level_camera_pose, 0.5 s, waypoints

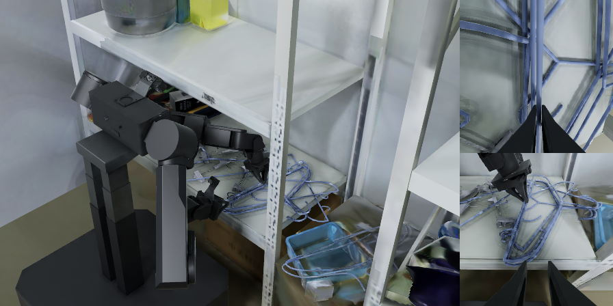R -22 1298 1485, 64 41 65, 72 0 -70, 23. L 126 1368 1687, 26 94 -23, 58 -35 -74, 5. Camera 1410, 0 59 81, 100 0 0
R495824621564541565572500430023 L532842672526594477558465426005

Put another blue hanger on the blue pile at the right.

R495824621564541565572500430024 L531843672525594477558467426000
